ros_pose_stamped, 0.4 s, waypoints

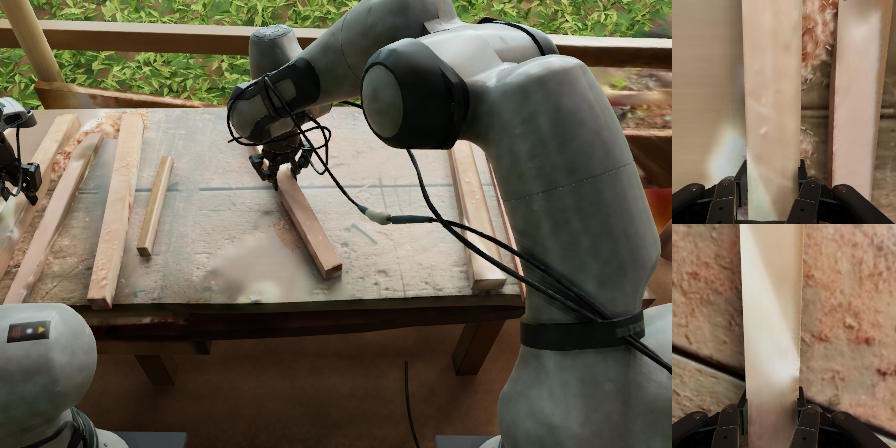R 614 69 22, 0 0 -100, 42 -91 0, 42. L 543 615 28, -1 -1 -100, 2 -100 1, 45. Camera -180 -37 797, 66 -1 -75, 1 -100 2
right_pose: {position: {x: 0.6140, y: 0.0686, z: 0.0223}, orientation: {x: 0.976, y: 0.216, z: -0.001, w: 0.002}}
right_gripper: {position: 0.0416}
left_pose: {position: {x: 0.5434, y: 0.6152, z: 0.0280}, orientation: {x: 1.000, y: 0.010, z: -0.003, w: 0.005}}
left_gripper: {position: 0.0447}

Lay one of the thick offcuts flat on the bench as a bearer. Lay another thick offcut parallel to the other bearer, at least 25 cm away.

right_pose: {position: {x: 0.6115, y: 0.0327, z: 0.0564}, orientation: {x: 0.982, y: 0.187, z: 0.000, w: 0.002}}
right_gripper: {position: 0.0021}
left_pose: {position: {x: 0.5491, y: 0.5953, z: 0.0716}, orientation: {x: 1.000, y: 0.007, z: -0.001, w: 0.000}}
left_gripper: {position: 0.0040}
